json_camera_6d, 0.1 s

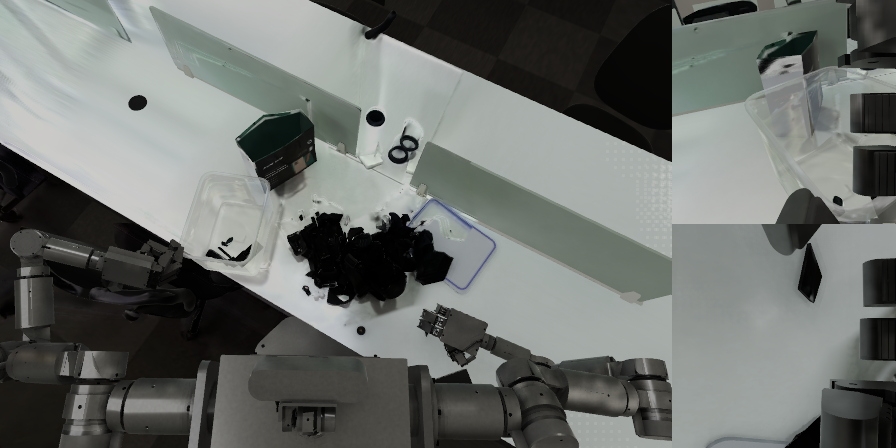R 308 318 1247, -9 25 96, 59 79 -15, 34, tips -60 -68 135, -66 -109 131, -42 -127 131, -6 -90 63. L -469 70 1113, -1 -51 86, 100 0 1, 22, tips -58 92 119, -58 118 115, -34 141 123, -11 105 32. Camera 1348, 1 -35 -94
{"right": {"position": [0.308, 0.318, 1.247], "rotation": [0.801, -0.556, 0.224, 0.592, 0.792, -0.149], "gripper": 0.034, "thumb": [-0.060, -0.068, 0.135], "index": [-0.066, -0.109, 0.131], "middle": [-0.042, -0.127, 0.131], "ring": [-0.006, -0.090, 0.063]}, "left": {"position": [-0.469, 0.070, 1.113], "rotation": [0.002, -0.859, -0.511, 1.000, -0.004, 0.010], "gripper": 0.022, "thumb": [-0.058, 0.092, 0.119], "index": [-0.058, 0.118, 0.115], "middle": [-0.034, 0.141, 0.123], "ring": [-0.011, 0.105, 0.032]}}

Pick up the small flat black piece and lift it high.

{"right": {"position": [0.308, 0.320, 1.249], "rotation": [0.805, -0.549, 0.224, 0.586, 0.796, -0.154], "gripper": 0.038, "thumb": [-0.060, -0.069, 0.135], "index": [-0.066, -0.108, 0.131], "middle": [-0.042, -0.126, 0.130], "ring": [-0.006, -0.090, 0.063]}, "left": {"position": [-0.469, 0.070, 1.113], "rotation": [0.003, -0.859, -0.513, 1.000, -0.003, 0.011], "gripper": 0.023, "thumb": [-0.057, 0.093, 0.118], "index": [-0.058, 0.117, 0.115], "middle": [-0.034, 0.141, 0.123], "ring": [-0.011, 0.105, 0.032]}}
